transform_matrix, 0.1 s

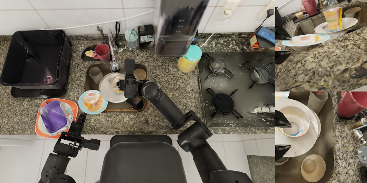R 495 95 189, 43 23 -87, 7 -97 -22, 37. L 305 311 182, 79 -3 -62, -57 36 -74, 21. Camera 150 -1 1048, 33 3 -94, 1 -100 -2
right matrix: 0.898 0.074 0.434 0.495 -0.031 -0.973 0.230 0.095 0.439 -0.220 -0.871 0.189; gripper: 0.037
left matrix: -0.243 -0.567 0.787 0.305 -0.933 0.358 -0.031 0.311 -0.264 -0.742 -0.616 0.182; gripper: 0.021

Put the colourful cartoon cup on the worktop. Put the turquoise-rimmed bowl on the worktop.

right matrix: 0.898 0.074 0.434 0.497 -0.032 -0.972 0.232 0.097 0.439 -0.222 -0.871 0.184; gripper: 0.036
left matrix: -0.239 -0.548 0.802 0.306 -0.935 0.354 -0.037 0.312 -0.264 -0.758 -0.597 0.181
